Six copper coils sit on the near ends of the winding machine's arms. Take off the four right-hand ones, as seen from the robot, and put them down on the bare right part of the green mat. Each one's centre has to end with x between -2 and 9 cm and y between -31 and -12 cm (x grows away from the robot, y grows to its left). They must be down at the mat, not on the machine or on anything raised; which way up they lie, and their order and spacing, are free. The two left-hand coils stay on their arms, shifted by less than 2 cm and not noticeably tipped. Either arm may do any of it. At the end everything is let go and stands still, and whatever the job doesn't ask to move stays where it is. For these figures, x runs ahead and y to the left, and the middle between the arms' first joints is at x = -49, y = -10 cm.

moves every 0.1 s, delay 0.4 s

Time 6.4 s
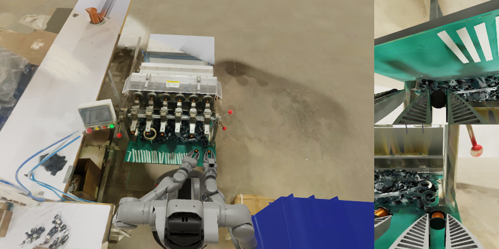C557 R545862420507536593600501492026e562802262 L520859421538545580410497544026e417799308

R499502503500500500522 L501501502501500500522
R500501502500500500518 L501499502501500500518
L500499502
L499499502
L499499502
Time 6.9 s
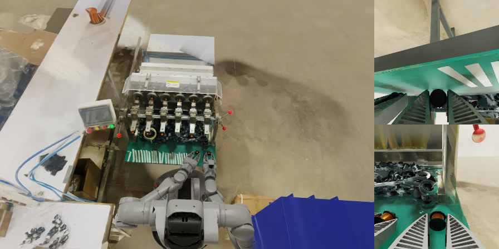C557 R546869421507536593600501492037e560804266 L522868423540545580411497546037e420800311

hold
hold
hold
hold
R499490498 L498487498
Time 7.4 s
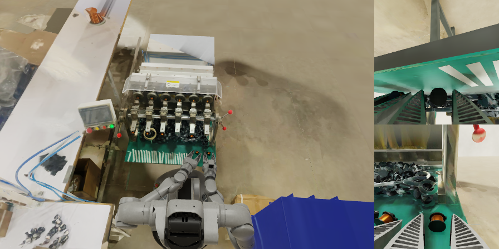C557 R546869422507536593600501492046e559804266 L522868423540544580411496546046e420800311

R498481496 L495474495
R494469493 L480461494499497500500
R492460492 L467455493498494500500
R483456494499499499500 L456458494499492500500
R476457496 L450464494499492501500
R469458497 L447467495499491501500
R467458498 L448467495499491500500
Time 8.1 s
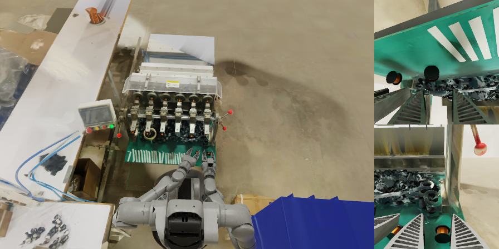C557 R543859421507535593600501492046e560803263 L517855424537544582410497543046e414798309

R468456501 L448467495499492500500
R468455501 L448467495499492501500
R469456502 L449467495499492501500
R470458502501499500500 L450467495499492500500
R476464502 L456472496499493500500
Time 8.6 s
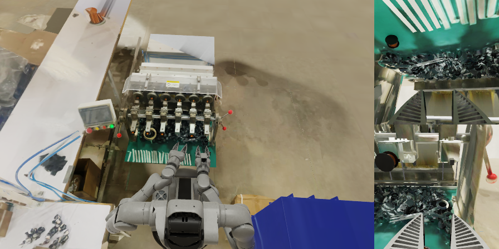C557 R529838420506536593600500493046e557803262 L491834425524543587404498527046e403795300

R481469501 L462476496499494501500
R486478501e477498503 L473483496499495501500
R490484501e479497500 L483488497500497500500
R494493499 L493496498
R498499498 L498501498
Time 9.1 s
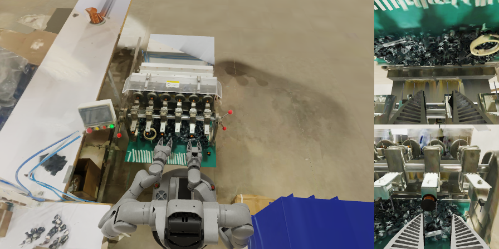C557 R514820420505536593600500494046e548804268 L465817425510543589401498513046e396791293

L501502498
L500501498
L500501498
hold
hold
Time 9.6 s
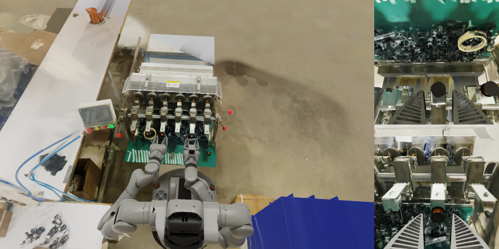C557 R511814421505535593600500494046e542804269 L459813425507543590400498509046e395790292

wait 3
R500502507 L500503506
R500505513 L501506512
R502505517 L500507515500500501500
R502504518 L500505516
R502502515 L499502513
R502501511e493500506 L499500510
R502499507500501501464e494499503 L500499506500500500464
R503499504500501501464 L500498504500500500464
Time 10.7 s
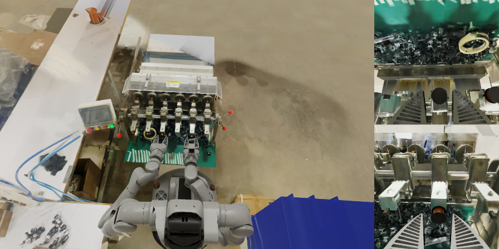C557 R511817424505536593600499495046e541804272 L459816428507545589401497510046e395790294

R502500502500500500481 L500499502500500500481
R501500502500500500485 L501499501500500499485
R501500502500500500485 L501499501500500499485
R500500502500500500485 L501499501501500499485
R500500494 L501499493
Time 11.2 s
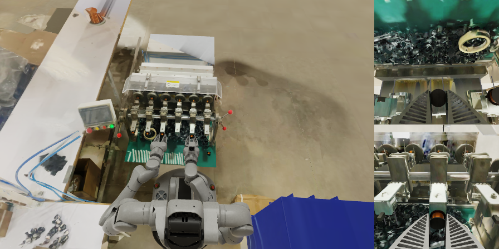C557 R511817428506536593600500494026e539804274 L459816431507545589401496509026e396791296

R500500486 L500499485
R500500481 L500499481
R501500482 L498500483
R502500490 L498499491
R502500497 L498499497
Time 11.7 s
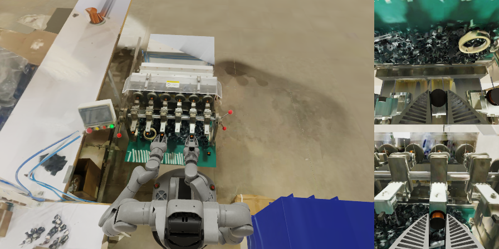C557 R511817426505536593600500494026e540804273 L459816429507544589401497510026e395790295

R502499500 L497497501
R501498500 L498497502
R501498501 L498497502
L498497502
L499498501
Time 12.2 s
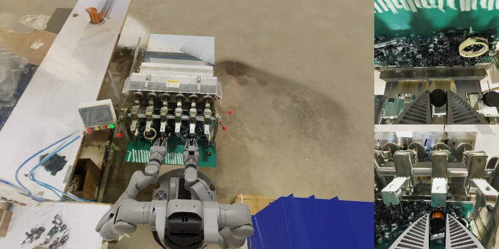C557 R511817421505536593600499495026e541803268 L459817423508545589401497510026e394790289

hold
hold
hold
hold
R507508498 L512508498499502500490
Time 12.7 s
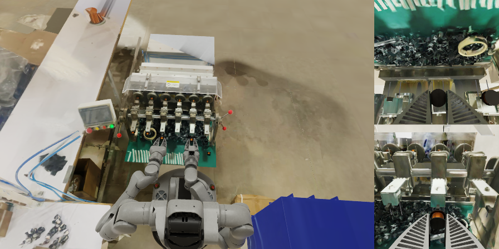C557 R511817421506536593600500494026e542803267 L459816424507544589400497510026e394790289

R514516497 L524516497499504500490
R526532493 L539527496500507500490
R532541491 L548533494500509500490
R536546489499501500490 L551536493499509500490
R536547488 L550535495500509501490
R536548488 L552535496500509500490
R536547488 L551535496500509500490
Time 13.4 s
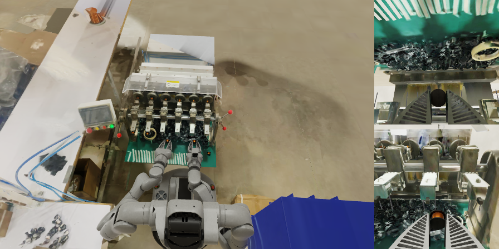C557 R518823420506535594600500494026e547803264 L471824421514544588401497517026e396791291

R534548489 L551535496500509500490
R532549490 L551536496501509500490
R526546492 L545539497501509499490
R520542493499501500490 L538541498500508499490
R513535496 L524539500500505500490
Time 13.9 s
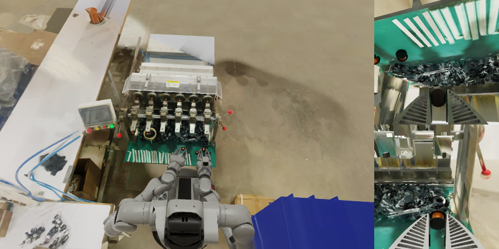C557 R535845415506535593600501493026e557801255 L497843416528545585406497533026e403795297

R510529499 L515534501
R506519501 L507525501
R503513501 L504518500
R500507502500500500522 L502510500500501500522
R499503501500500500522 L501505500500501500522e498498506
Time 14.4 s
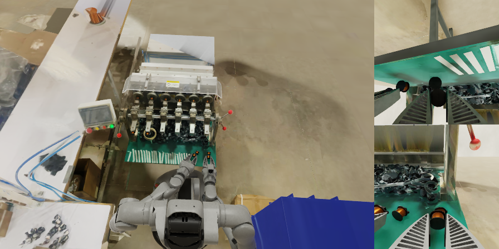C557 R544865411507536593600500493026e559800255 L516862414539545581411497545026e412799302

R499500501500500500518 L501501501500500500518
L498501502
hold
L500502499
L500502499
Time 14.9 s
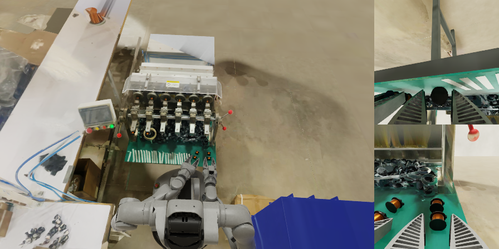C557 R545870411507536593600500492045e558801257 L518868413540544580411497546045e415800304

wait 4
R499488497 L499488497
R499475495 L498475495
R501465491 L496463493
R504461489 L495459492
R503469490 L496467493
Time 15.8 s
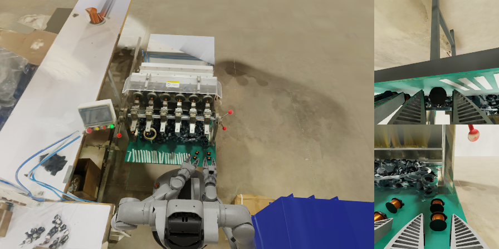C557 R545869411507536593600500492046e559801256 L517868414539544581411497545047e414799304

R503478493 L497477494
R504490496 L498490496
R504498498 L499497498
R504502498
R504501499
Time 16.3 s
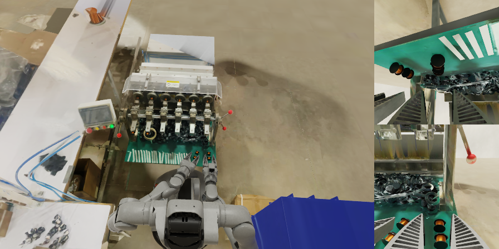C557 R544852408507536593600500493046e562798250 L516851411540544581411497545047e409798303

R504501499
R504501499
R503501499
hold
hold
hold
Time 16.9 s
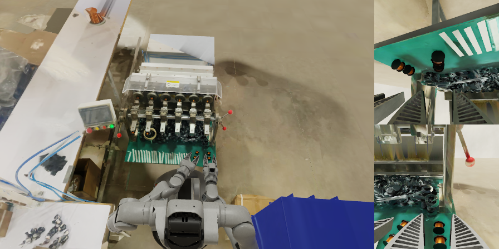C557 R544851408507536593600500492046e562797249 L516849410540544580411497545047e408797302

hold
hold
hold
hold
hold
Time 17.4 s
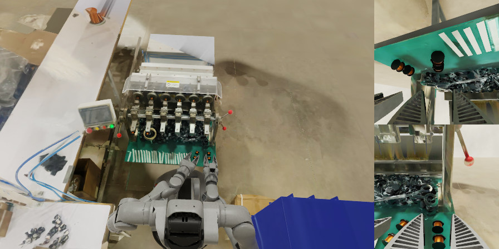C557 R545851407507536593600500492046e563797249 L516849410539544580411497545047e408797302

hold
hold
hold
hold
hold
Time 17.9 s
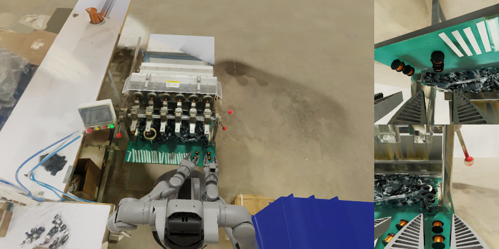C557 R545851407507536593600500492046e563797249 L516849410539544580411497545047e408797302

hold
hold
hold
hold
hold
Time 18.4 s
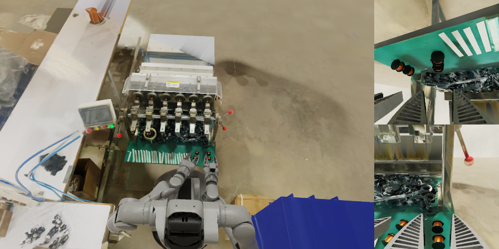C557 R545851407507536593600500492046e563797249 L516849410539544580411497545047e408797302

done
